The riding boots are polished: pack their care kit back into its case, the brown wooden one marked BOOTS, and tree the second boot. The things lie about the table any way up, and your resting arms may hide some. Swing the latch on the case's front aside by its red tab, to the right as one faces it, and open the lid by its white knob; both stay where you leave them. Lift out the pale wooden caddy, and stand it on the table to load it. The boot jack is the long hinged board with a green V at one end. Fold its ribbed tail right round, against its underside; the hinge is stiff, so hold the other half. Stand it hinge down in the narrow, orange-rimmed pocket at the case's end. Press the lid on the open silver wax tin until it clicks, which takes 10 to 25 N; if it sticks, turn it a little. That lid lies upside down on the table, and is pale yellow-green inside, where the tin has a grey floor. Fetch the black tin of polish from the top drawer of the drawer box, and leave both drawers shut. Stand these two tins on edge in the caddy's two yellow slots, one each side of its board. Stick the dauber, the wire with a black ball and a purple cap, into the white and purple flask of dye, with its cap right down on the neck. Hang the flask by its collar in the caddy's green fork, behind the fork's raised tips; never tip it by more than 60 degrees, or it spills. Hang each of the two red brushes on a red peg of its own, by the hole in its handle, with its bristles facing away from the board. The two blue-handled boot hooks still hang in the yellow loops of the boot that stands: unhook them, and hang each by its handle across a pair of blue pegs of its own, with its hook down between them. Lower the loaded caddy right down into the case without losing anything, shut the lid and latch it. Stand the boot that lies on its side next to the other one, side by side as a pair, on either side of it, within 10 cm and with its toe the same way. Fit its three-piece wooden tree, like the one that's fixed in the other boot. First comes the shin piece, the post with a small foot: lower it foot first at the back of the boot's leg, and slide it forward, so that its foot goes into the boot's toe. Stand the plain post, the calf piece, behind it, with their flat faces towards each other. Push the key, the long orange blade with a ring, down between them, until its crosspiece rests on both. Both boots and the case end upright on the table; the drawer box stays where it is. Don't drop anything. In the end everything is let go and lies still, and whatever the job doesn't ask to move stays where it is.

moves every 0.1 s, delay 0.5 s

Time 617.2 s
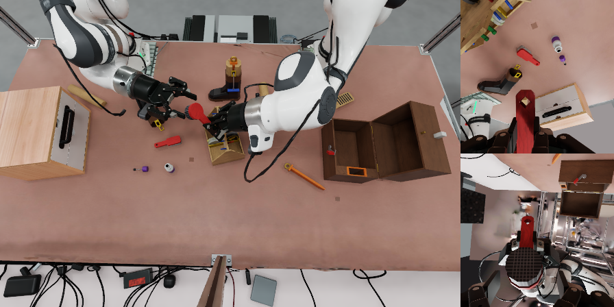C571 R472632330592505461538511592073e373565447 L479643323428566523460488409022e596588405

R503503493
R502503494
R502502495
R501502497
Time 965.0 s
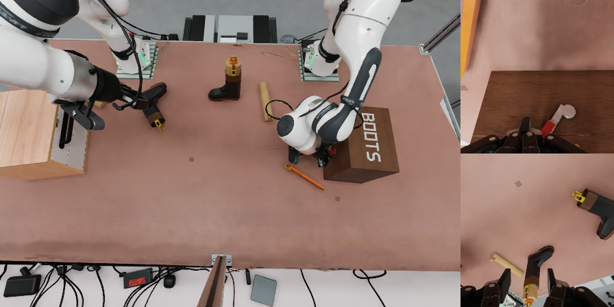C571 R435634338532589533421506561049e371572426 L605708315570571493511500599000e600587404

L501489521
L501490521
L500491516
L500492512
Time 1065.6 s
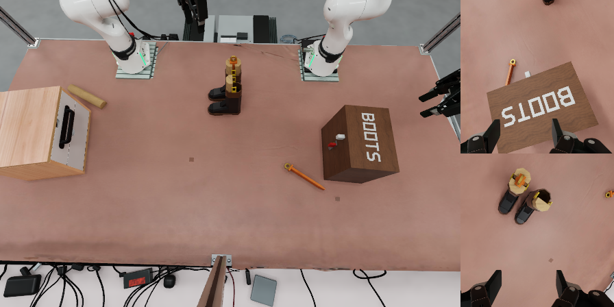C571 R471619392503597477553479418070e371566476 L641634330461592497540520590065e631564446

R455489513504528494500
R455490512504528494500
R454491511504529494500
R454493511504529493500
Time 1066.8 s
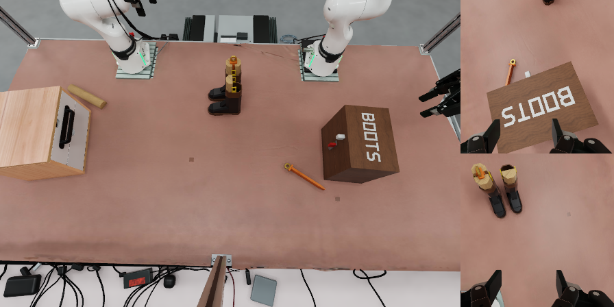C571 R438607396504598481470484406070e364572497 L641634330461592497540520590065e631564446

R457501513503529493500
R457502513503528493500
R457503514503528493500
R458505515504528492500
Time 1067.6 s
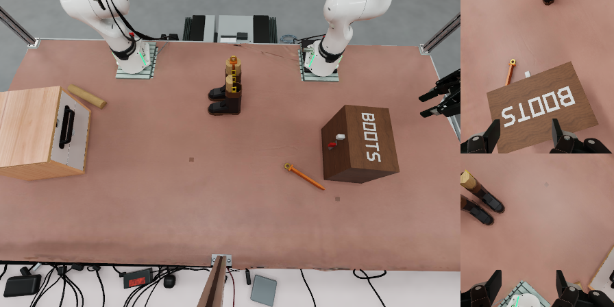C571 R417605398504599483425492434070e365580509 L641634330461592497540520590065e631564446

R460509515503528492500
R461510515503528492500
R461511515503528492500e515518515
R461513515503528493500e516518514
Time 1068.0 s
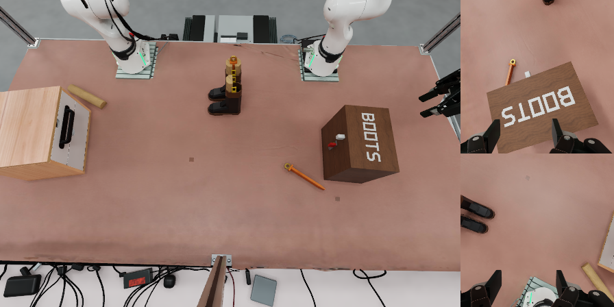C571 R403606400505599485408499461070e369584514 L641634330461592497540520590065e631564446

R460514515503528493500
R459515515504528493500
R457516515504529494500
R456517515504529495500
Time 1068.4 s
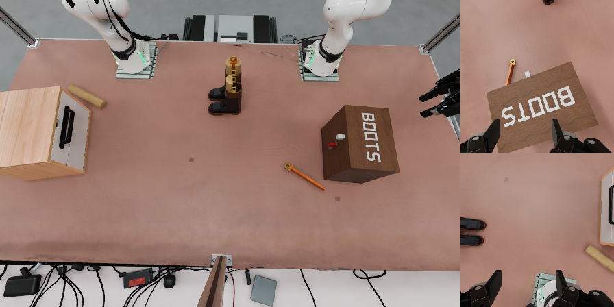C571 R392608401506599485401505489070e373588518 L641634330461592497540520590065e631564446

R455518515504529495500
R456520516504528495500
R456521516504528495500
R457522516504528495500
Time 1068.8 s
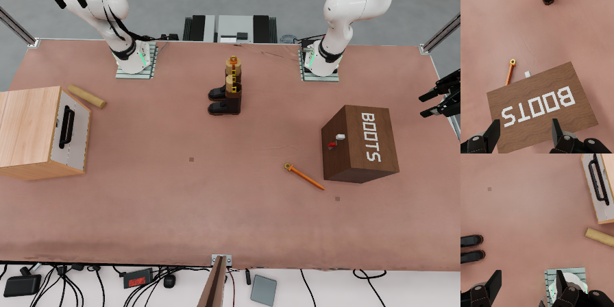C571 R383611403509599486402511513070e377591519 L641634330461592497540520590065e631564446

R457523516503528495500
R457525515503528495500
R457526513503528495500
R457528512503529496500
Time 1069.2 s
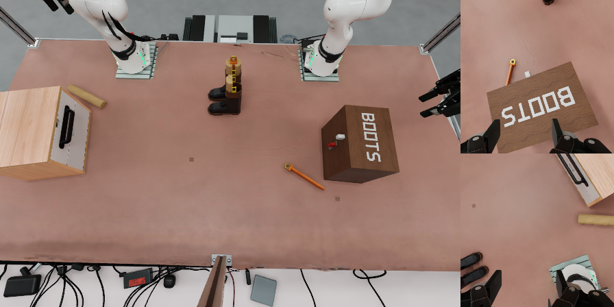C571 R370615404511598487412516544070e385593519 L641634330461592497540520590065e631564446

R458530511503529496500
R458532511503528495500
R458533510503528495500
R469525509503520496500
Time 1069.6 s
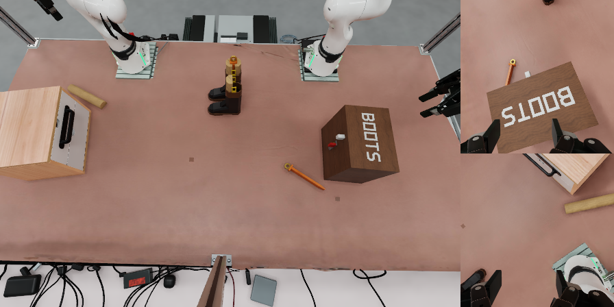C571 R358621407514598488429518568070e391593517 L641634330461592497540520590065e631564446

R470526508503519496500
R468528507504520495500
R472524505504517496500
R469528506505518494500
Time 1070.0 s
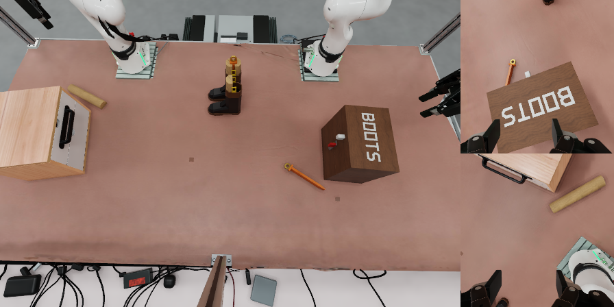C571 R346629409515598487452519586070e397593513 L641634330461592497540520590065e631564446

R467531506505519494500
R471528506505517495500
R470533507505517494500
R469536508505518493500
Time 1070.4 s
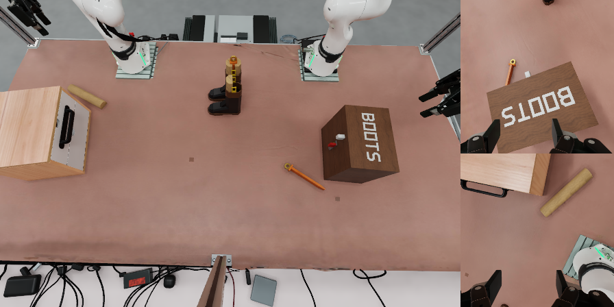C571 R338636410515598485471519594070e401593510 L641634330461592497540520590065e631564446

R471534508505517494500
R470537508505517493500
R471539508506517493500
R471540508506517493500
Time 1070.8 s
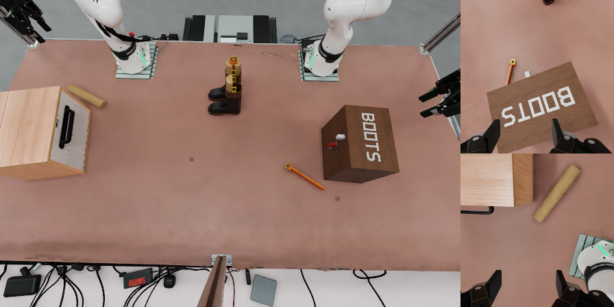C571 R330644411517597484489518598070e403589505 L641634330461592497540520590065e631564446

R472543508506517493500
R473545508506516493500
R474545508506516493500
R480537507505512493500
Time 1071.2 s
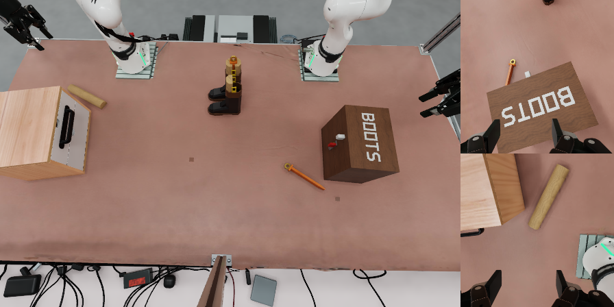C571 R324652412519597483505516599070e402585499 L641634330461592497540520590065e631564446

R484533506504510494500
R487529504503508494500
R489526503502508495500
R492523503502507495500
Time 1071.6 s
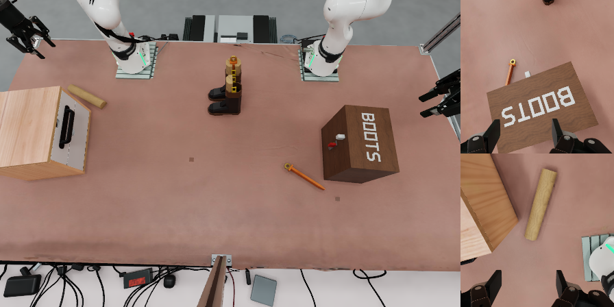C571 R315665413522596483525511596070e397578491 L641634330461592497540520590065e631564446

R494520502501506496500
R495517501501505496500
R496514501500505496500
R497513500500504496500
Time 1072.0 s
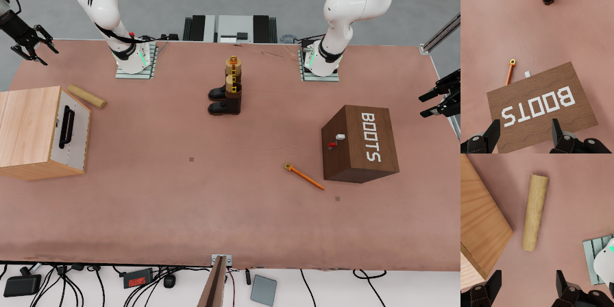C571 R310674414524596484534506594070e391572485 L641634330461592497540520590065e631564446

R497513500500504496500
R497513500500504497500
R498511500500504497500
R500508500500503497500
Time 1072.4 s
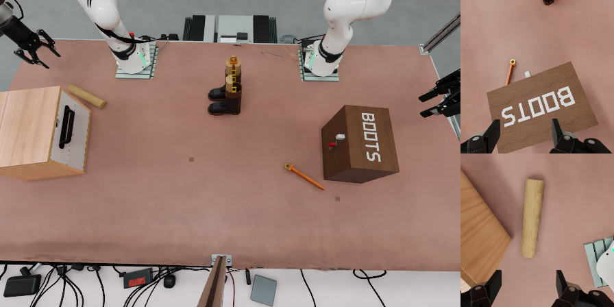C571 R307679415525596485539504592070e386570482 L641634330461592497540520590065e631564446

R501506500500502497500
R501504500500502497500
R501504500499502498500
R501504500
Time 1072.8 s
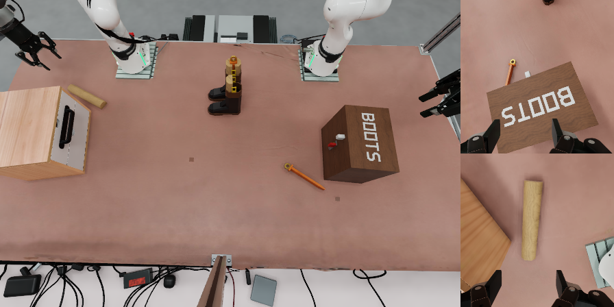C571 R306681415526595485541503591070e384569480 L641634330461592497540520590065e631564446

R501503500
R501503500
R501502500
hold
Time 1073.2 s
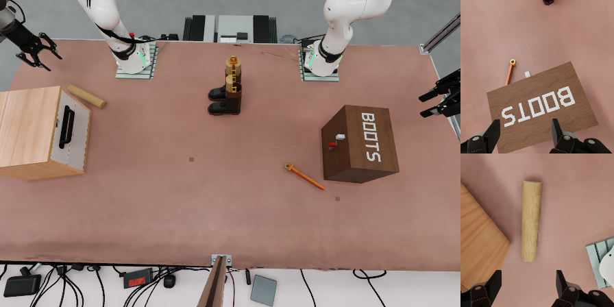C571 R306682415527595485542503591070e383568479 L641634330461592497540520590065e631564446

hold
hold
R496514500500501499500
R491528500501503498500
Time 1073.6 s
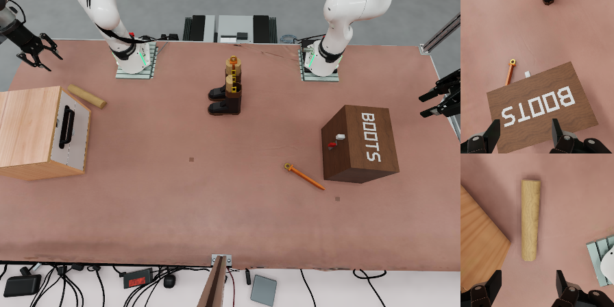C571 R306683415528595484544503590070e382568479 L641634330461592497540520590065e631564446

R487541502502504497500
R489538502502503497500
R489541502502501497500
R489542500
R488545499
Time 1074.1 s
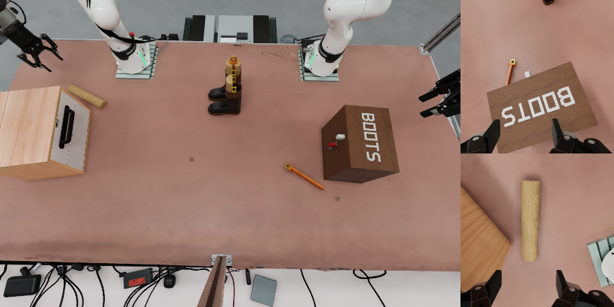C571 R305685415527595483545503589070e381568478 L641634330461592497540520590065e631564446

R491536499
R493535498
R494531497
R493528496
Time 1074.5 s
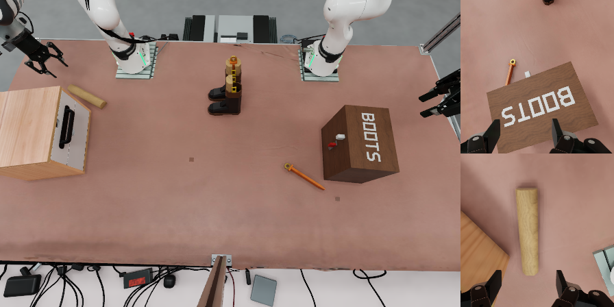C571 R302696416528594483550500587070e371565472 L641634330461592497540520590065e631564446

R493524496
R493521496
R494513495
R494510495
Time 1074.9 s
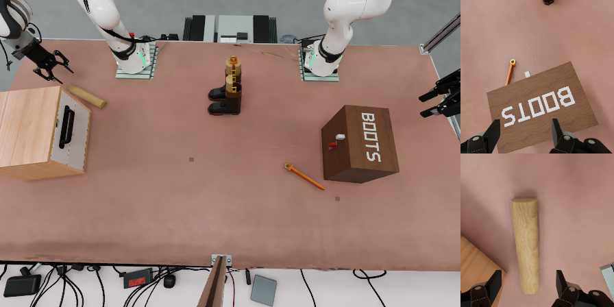C571 R300708417529594483551500586070e360564464 L641634330461592497540520590065e631564446

R495508494
R495508494
R495509494
R495509495
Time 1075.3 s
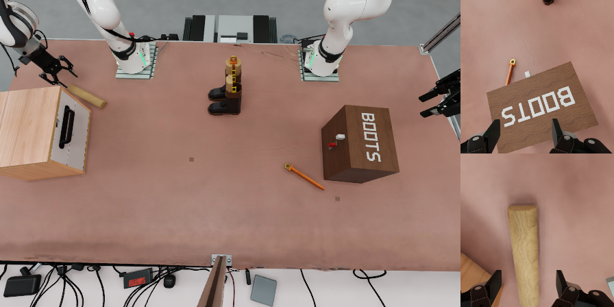C571 R299715417529594484551499586070e353564459 L641634330461592497540520590065e631564446

R495510495
R496507495
R497504494
R497501494
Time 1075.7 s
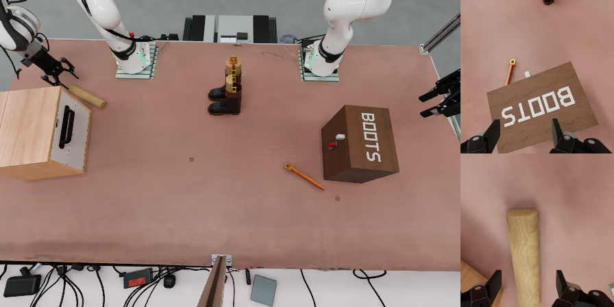C571 R298718417529594484551499586070e350565456 L641634330461592497540520590065e631564446

R497500494499497500500
R497499494
R497499494
R498499495
